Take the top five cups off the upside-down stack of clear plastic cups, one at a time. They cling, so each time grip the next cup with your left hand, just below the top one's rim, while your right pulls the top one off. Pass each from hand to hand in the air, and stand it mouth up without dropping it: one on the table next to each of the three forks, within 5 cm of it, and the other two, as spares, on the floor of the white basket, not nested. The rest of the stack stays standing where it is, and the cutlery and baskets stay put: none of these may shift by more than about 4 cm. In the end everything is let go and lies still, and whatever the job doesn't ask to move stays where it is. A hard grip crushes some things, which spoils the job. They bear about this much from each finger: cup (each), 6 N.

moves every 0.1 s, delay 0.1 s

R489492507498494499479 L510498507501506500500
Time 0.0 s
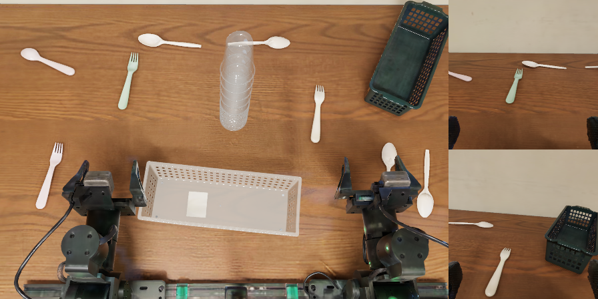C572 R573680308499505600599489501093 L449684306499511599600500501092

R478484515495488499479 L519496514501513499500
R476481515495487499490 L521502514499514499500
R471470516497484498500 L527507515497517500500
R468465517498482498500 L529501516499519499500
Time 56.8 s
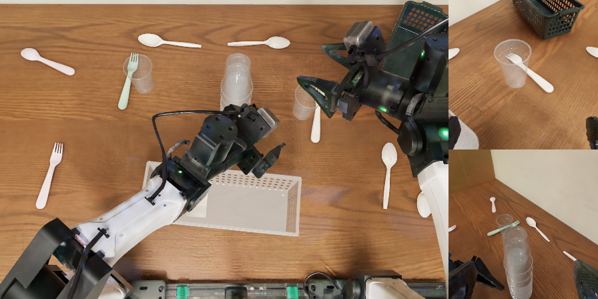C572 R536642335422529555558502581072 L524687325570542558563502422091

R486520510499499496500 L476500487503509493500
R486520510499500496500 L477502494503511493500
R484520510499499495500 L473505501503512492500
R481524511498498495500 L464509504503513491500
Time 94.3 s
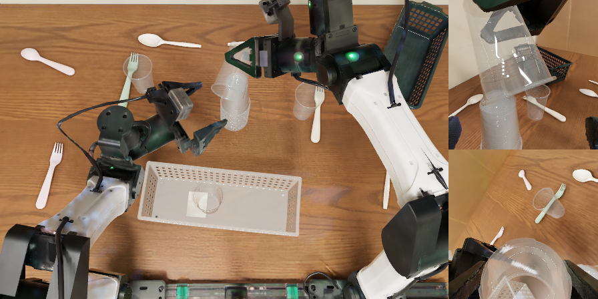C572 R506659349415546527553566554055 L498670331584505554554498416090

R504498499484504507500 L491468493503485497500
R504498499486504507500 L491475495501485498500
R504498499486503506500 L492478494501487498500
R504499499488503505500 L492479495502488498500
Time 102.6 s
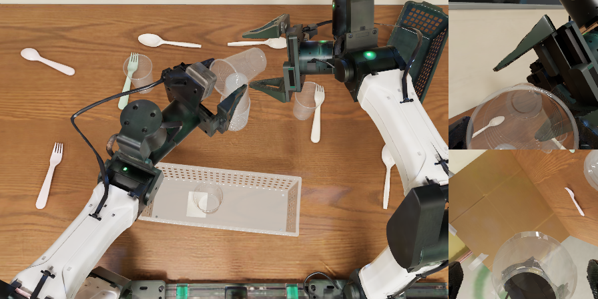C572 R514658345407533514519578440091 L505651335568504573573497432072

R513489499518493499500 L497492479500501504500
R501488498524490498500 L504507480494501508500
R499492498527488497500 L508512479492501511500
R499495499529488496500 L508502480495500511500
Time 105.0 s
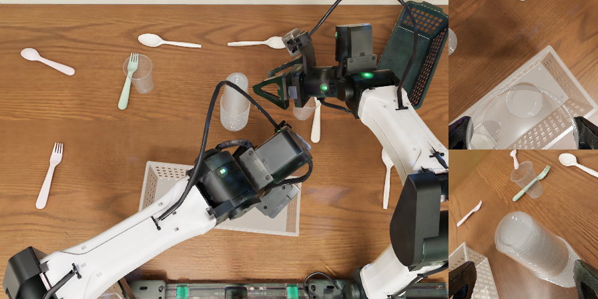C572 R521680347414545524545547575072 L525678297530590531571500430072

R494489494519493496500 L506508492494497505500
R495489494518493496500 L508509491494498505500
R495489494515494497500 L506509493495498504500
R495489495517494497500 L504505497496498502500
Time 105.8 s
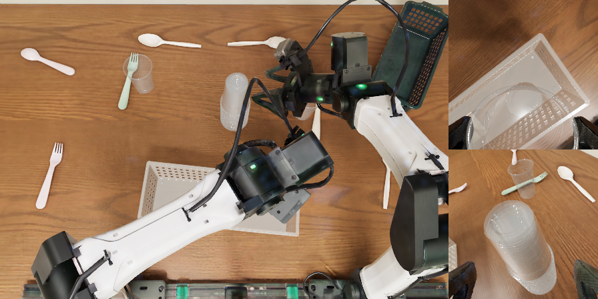C572 R520684347415545527540520590072 L527680294523594525573500432072

R495491494519493496500 L500502498
R495488494514495498500 L500502498
R495485495509496499500 L501502498
R495484495506497500500 L501502499
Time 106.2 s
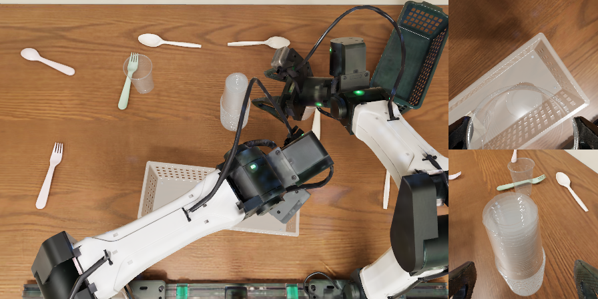C572 R520686347416545529535505593072 L527681294523594525573500432072

R495483495505498501500
R495483495504498501500
R495483495503499501500
R495486496
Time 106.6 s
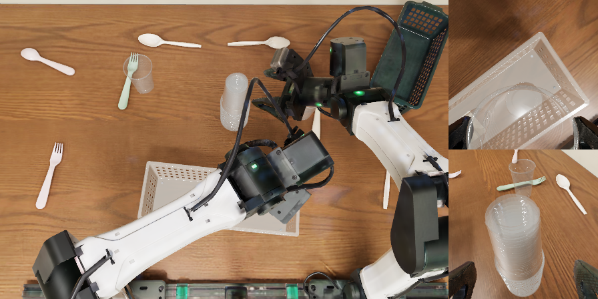C572 R520685346415544530534502594072 L527681294523594524574500432072

R497492497
R499498499
hold
hold
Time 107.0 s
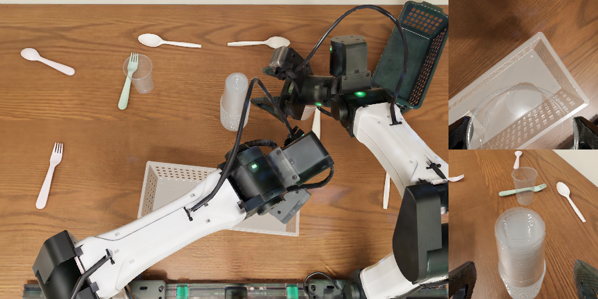C572 R519682346415543530533500594072 L527681294523594524574500432072

L497514497502500502500
L495528495503499504500
L495540492502500504500
L494542493501499503500
L494538497
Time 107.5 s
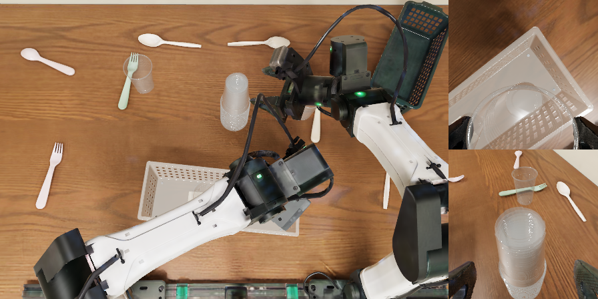C572 R519682346415543530534501594072 L529689292523594525573500431072

L492535498
L492528499501499502500
L492525499
L492523499
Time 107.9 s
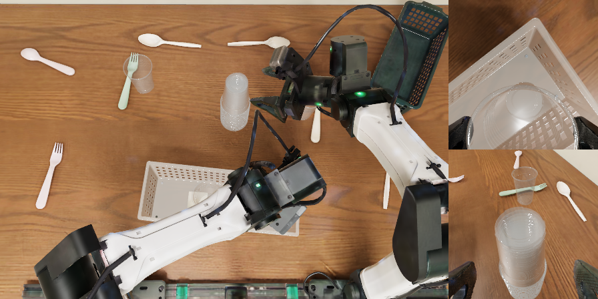C572 R519682346415543530534501594072 L529698292524594525573499432072

L492523499501500503500
L492522499500500503500
L492518499500499503500
L493516499500499503500
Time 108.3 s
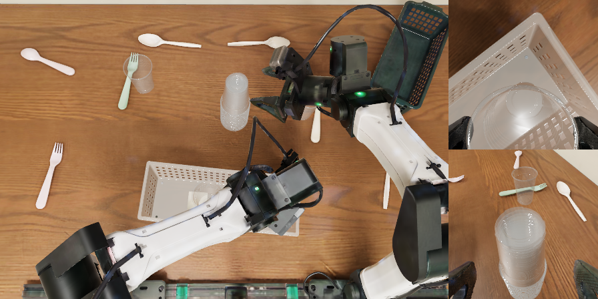C572 R519682346415543530534501594072 L529702292525593525573499432072

L494516500
L494518500
L494518500501500503500
L493515499
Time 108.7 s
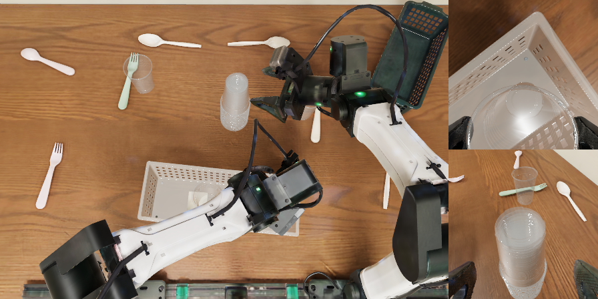C572 R519682346415543530534501594072 L530704293525593526573499432072

L492512499501500503500
L492510499501500503500
L492510499501500503500
L492509499501500503500
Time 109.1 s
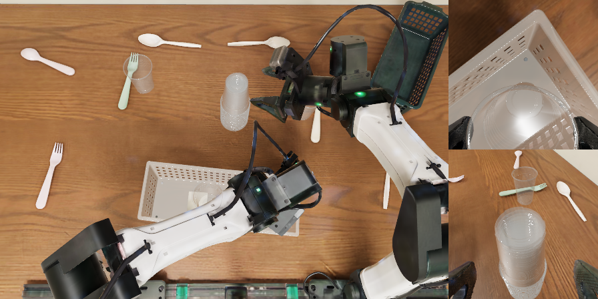C572 R519682346415543530534501594072 L530706293525593526573499432072

L492509499501500503500
L494507500
L497503500
L498501500
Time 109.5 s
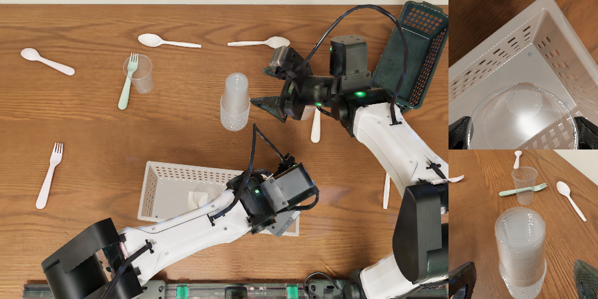C572 R519682346415543530534501594072 L528708292523594526573501432072

hold
hold
hold
hold
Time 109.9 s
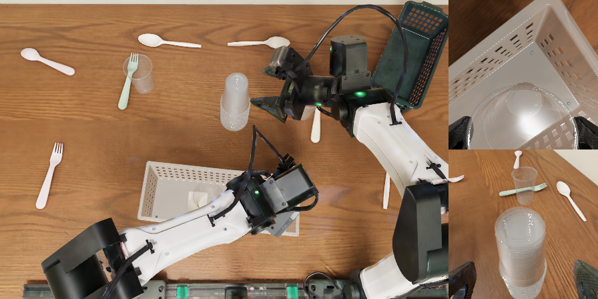C572 R519682346415543530534501594072 L528708292522594526574502432072

L501499500500500500519
L501499501500500500519
L503494501500500499510
L504489502
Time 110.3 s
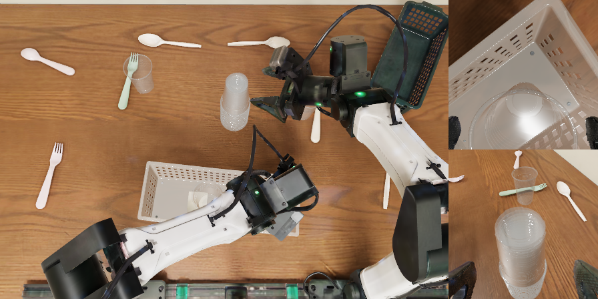C572 R519682346415543530534501594072 L528708292522594527574502432091

L505481503
L508472504501500497500
L505457513505503490500
L496447518507506486500
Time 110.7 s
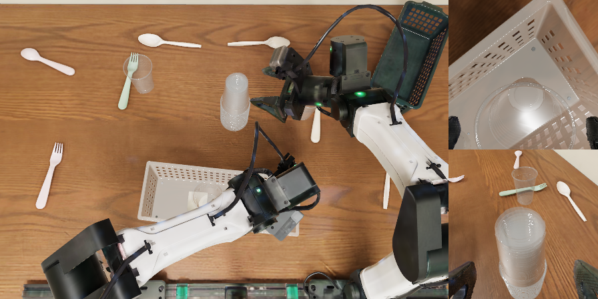C572 R519682346415543530534501594072 L527706292521594526573502432091

L486447525508508483500
L478457527508510482500
L478475520506511487500
L476484516504513489500
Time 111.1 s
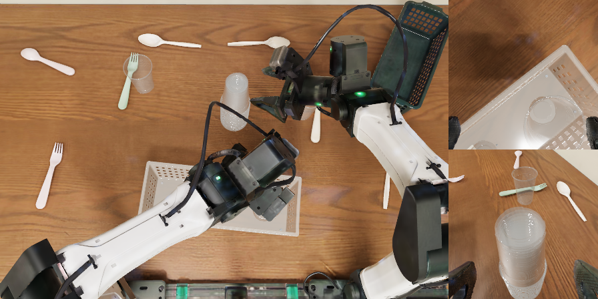C572 R519682346415543530534501594072 L522691302537586535571498430091

L478483517505515487500
L479482516505514487500
L480481515506515485500
L480481516507516484500
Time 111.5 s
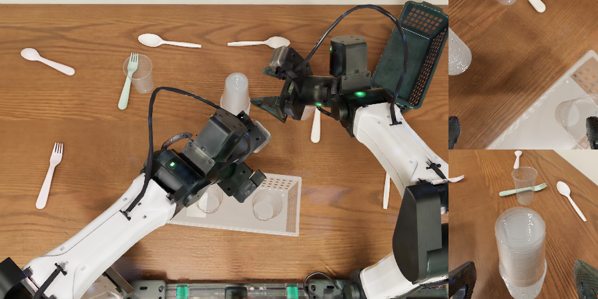C572 R519682346415543530534501594072 L512687311551578537564495424091

L482483514506516486500
L484485515507517485500
L485487518508518483500
L485492516507516484500
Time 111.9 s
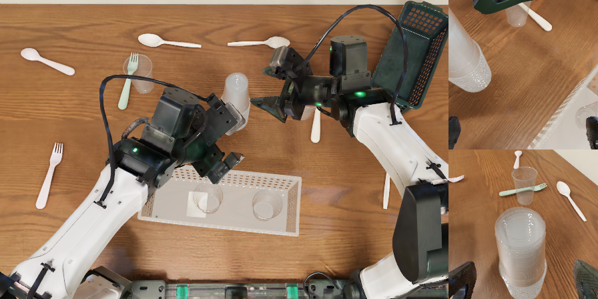C572 R519682346415543530534501594072 L504684319562569538558494419091

L489503516506517484500
L490509518506517484500
L491510516504516485500
L494514515505516484500
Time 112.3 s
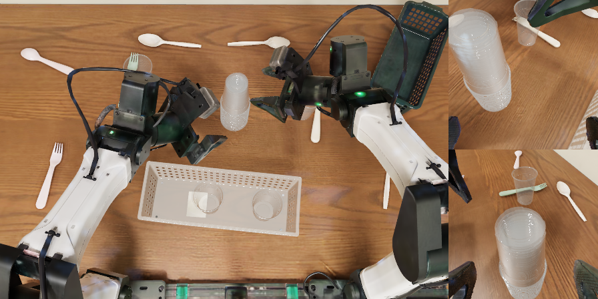C572 R519682346415543530534501594072 L497686329574557537549494413091

L497515518507516482500
L498516514505515484500
L499522511504515483500
L501518512507514483500
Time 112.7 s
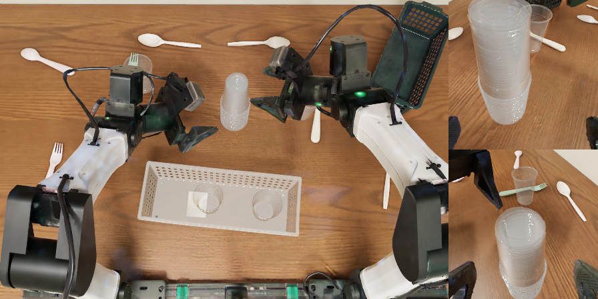C572 R519682346415543530534501594072 L495694338584544532538495408091

L500518511505513484500
L501509503501510488500
L501503504502509488500
L501498508506508489500
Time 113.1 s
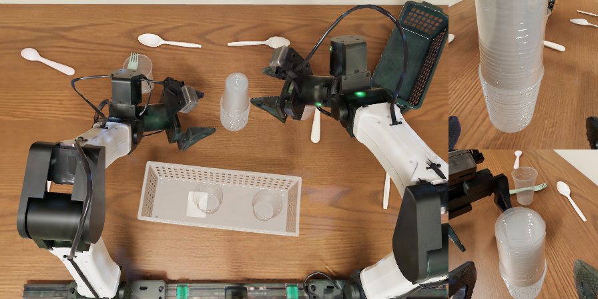C572 R519682346415543530534501594072 L495703341591532526529495404091

L500503508503508489500
L499503507501507491500
L499499507501506491500
L499496508502505492500
